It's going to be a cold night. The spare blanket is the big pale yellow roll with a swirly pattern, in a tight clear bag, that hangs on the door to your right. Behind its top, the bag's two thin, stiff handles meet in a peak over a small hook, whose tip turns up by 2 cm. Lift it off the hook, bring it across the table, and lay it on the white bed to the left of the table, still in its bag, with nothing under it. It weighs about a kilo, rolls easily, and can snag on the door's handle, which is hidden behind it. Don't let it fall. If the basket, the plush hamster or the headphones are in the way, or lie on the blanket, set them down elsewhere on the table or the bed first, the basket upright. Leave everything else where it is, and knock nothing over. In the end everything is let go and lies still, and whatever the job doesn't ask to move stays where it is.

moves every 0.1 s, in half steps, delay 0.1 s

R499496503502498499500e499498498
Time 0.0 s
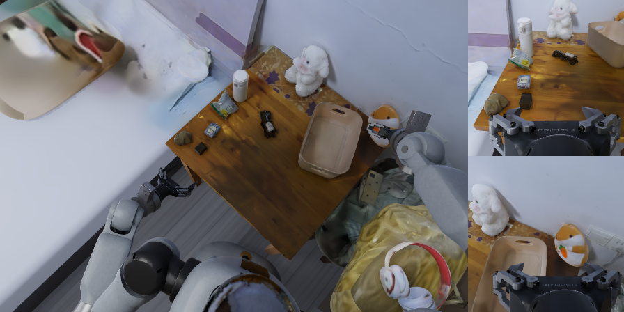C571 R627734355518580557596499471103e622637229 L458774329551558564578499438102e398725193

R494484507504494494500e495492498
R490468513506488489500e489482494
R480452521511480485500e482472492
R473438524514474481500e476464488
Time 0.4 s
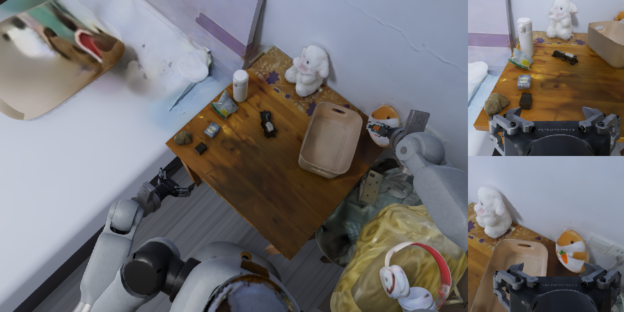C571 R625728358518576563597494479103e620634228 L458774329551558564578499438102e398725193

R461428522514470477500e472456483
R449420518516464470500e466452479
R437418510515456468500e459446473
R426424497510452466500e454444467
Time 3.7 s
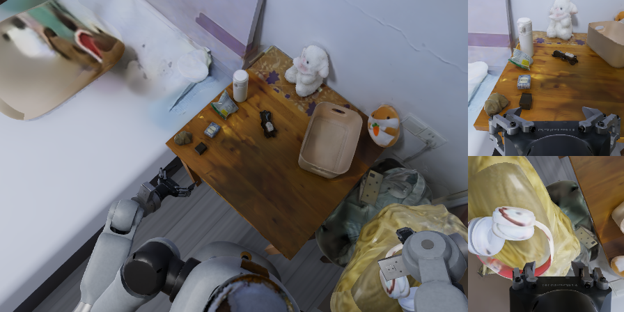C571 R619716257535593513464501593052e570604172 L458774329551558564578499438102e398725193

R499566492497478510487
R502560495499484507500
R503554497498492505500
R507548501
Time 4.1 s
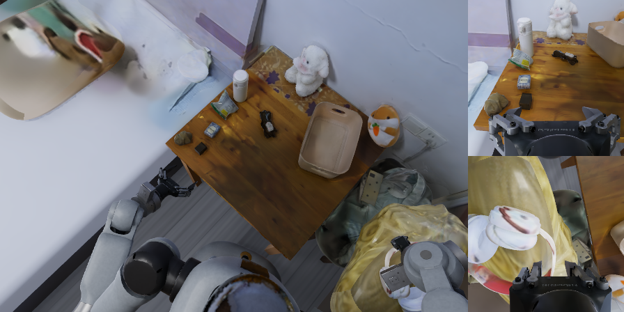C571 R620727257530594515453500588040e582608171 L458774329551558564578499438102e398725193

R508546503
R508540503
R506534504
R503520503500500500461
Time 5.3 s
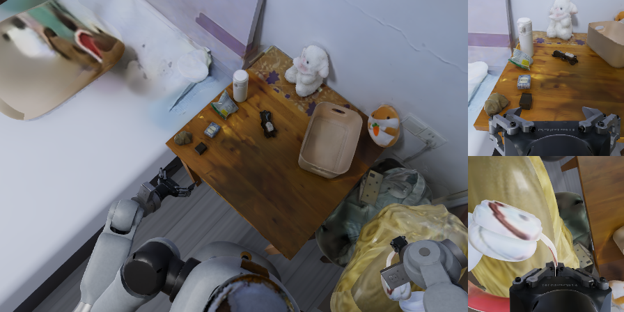C571 R620729257528595515453500588002e585608174 L458774329551558564578499438102e398725193

R494460517
R496480510
R502490506
R503498501
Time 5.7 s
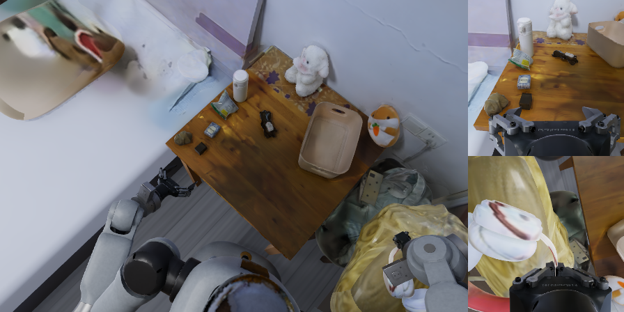C571 R619724259528595515453500588002e582607173 L458774329551558564578499438102e398725193

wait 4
R490496513500498500499
R477496522500496500499
R458494536500492500499
R447494545500490500499
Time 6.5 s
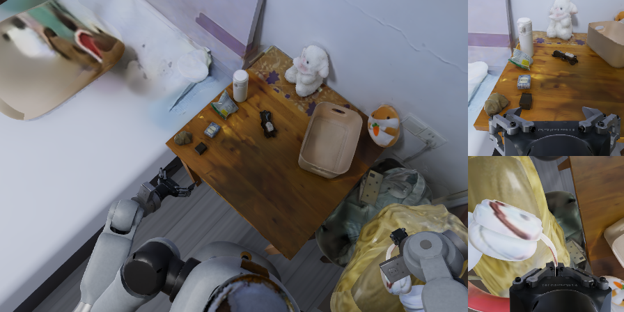C571 R615723263528595516451499587002e581605176 L458774329551558564578499438102e398725193

R429494561499486498499
R416496570499484498499
R402502578500480500499
R395508583500480500499e503488583
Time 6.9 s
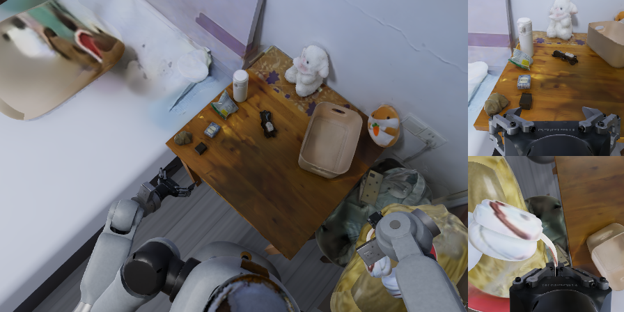C571 R599722277526595519442499581002e578602188 L458774329551558564578499438102e398725193

R390520581498478501499e513494592
R387530578499476503499
R389544572499476503499
R391554567501476502499e510514617
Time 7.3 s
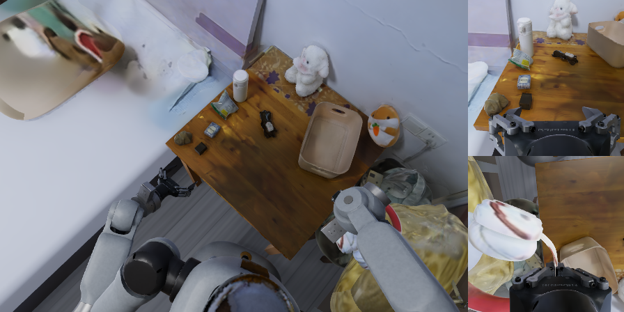C571 R580726291523595523432499573002e578601204 L458774329551558564578499438102e398725193

R395570559498474501499e524526624
R393580551497474503499
R401594544499474503499
R412602537499474503499e501554631
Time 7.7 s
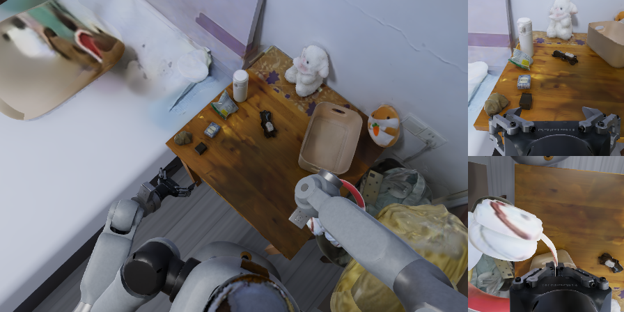C571 R560740303518595527420498560002e578606228 L458774329551558564578499438102e398725193

R424614526498474501499e515572634
R426622521497476503499
R436630513497478503499
R446632511497478503499e556640620
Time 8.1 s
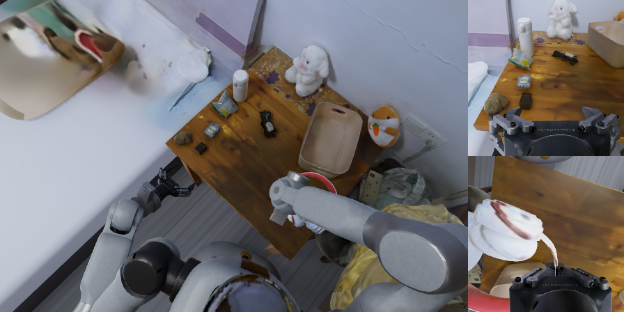C571 R544765311512594531410497543002e580624255 L458774329551558564578499438102e398725193

R455638501495480504499e561656605
R460640497496482506499
R473630496497484503499
R483620494496484501499e527630545
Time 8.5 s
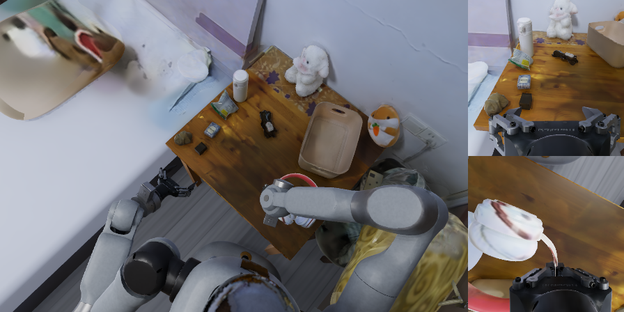C571 R537791313506594532404496528002e588649273 L458774329551558564578499438102e398725193

R489598494496488501499e525610529
R494584491496492501499
R497560497
R499544496500496500499e520560503
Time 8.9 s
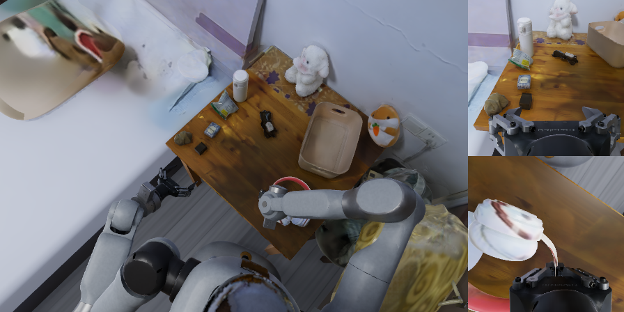C571 R536807313503595531402496521002e591667278 L458774329551558564578499438102e398725193

R497522499e525542497
R497510493
R495500498
hold
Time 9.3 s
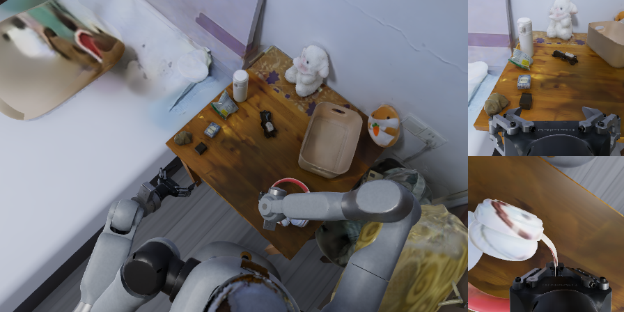C571 R536810313503595532402496520002e593672279 L458774329551558564578499438102e398725193

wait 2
R499506498
R499512498
R500514500e527540491
R501514502e536550488
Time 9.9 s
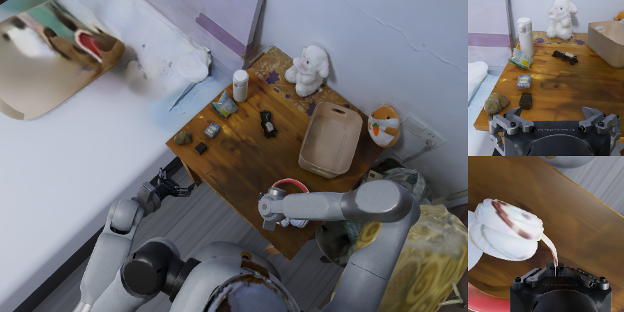C571 R536811313503595532402497519002e594675278 L458774329551558564578499438102e398725193

R497516499
R496514500
R498514501e518534491
R500514500e522540489
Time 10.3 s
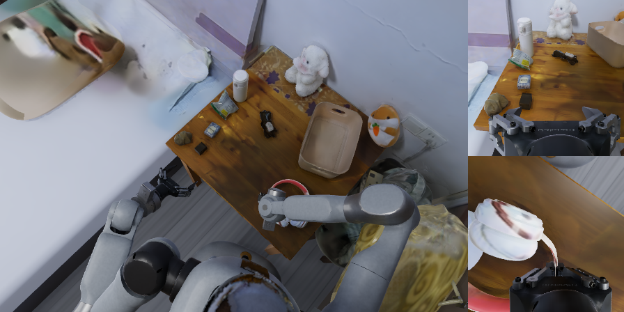C571 R536814313503595532402496520002e597681277 L458774329551558564578499438102e398725193

R499514496
R498514501
R499514503
R498514501e509524494
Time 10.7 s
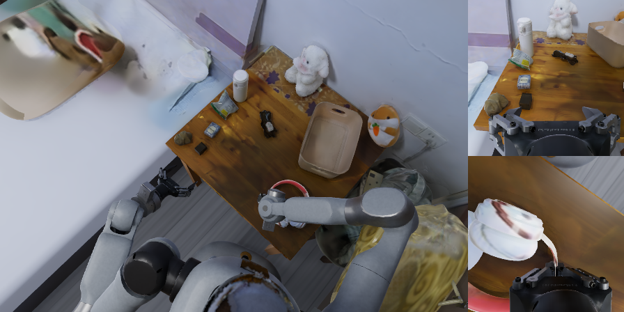C571 R536817312503595532402496520002e600686276 L458774329551558564578499438102e398725193

R500514500e510526494
R500500500
R500500500
hold
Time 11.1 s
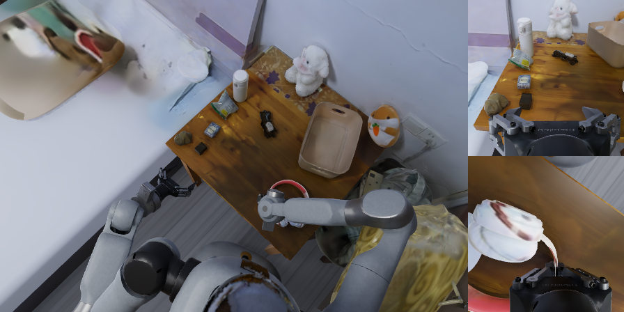C571 R535818313503595532402496520002e601689275 L458774329551558564578499438102e398725193

hold
R500502500500500500537
R500502500500500500537
R502502499500500500530
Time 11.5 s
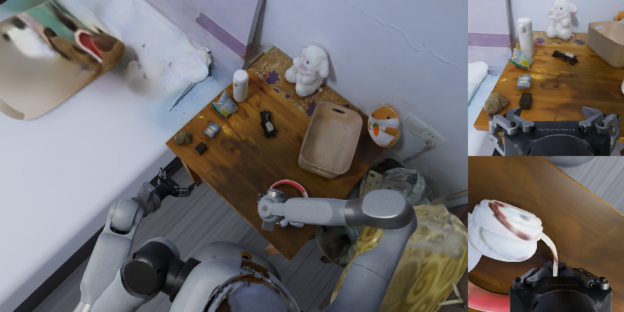C571 R534817313502595532402495520017e601689275 L458774329551558564578499438102e398725193

R509506496499500498512
R511506496
R511506496
R511506496
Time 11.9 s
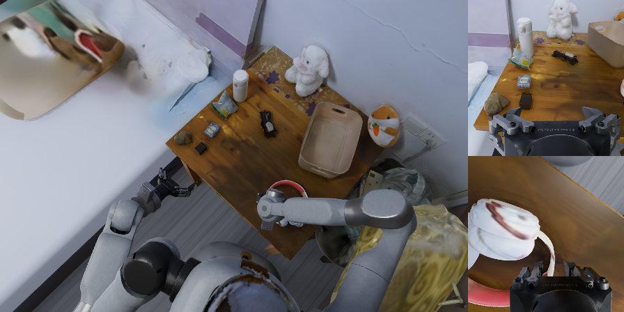C571 R534817313501594533402495519037e601688275 L458774329551558564578499438102e398725193

R511506496
R511488489
R510470483
R502440478500500500505
R494420474500500500505
R494404479499506498515
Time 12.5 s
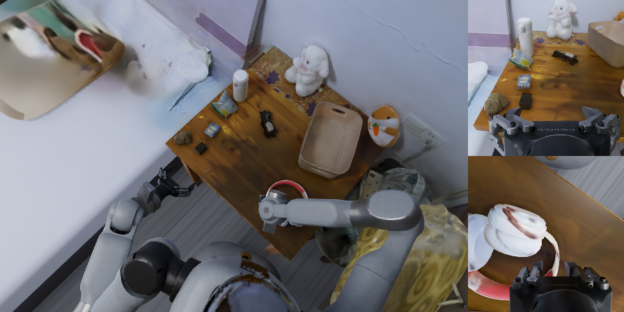C571 R536807309504595531402497521041e603682273 L458774329551558564578499438102e398725193

R492396486501512497513e517454484
R493382499502520495531e508456488
R493378503500526494525
R490388513502524495535
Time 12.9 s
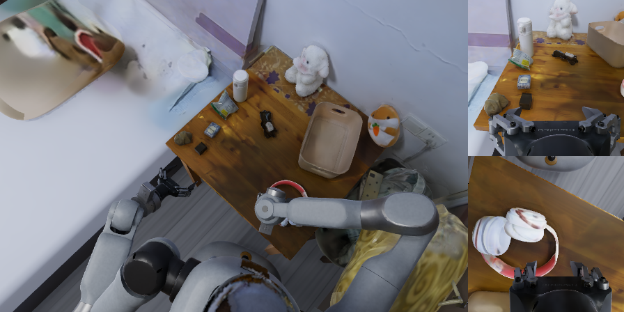C571 R536789306511595529405501533065e605674272 L458774329551558564578499438102e398725193

R492404512502520495523
R494430507500516496522
R495448509501512497512e477448501
R498476505500506500507e483460500
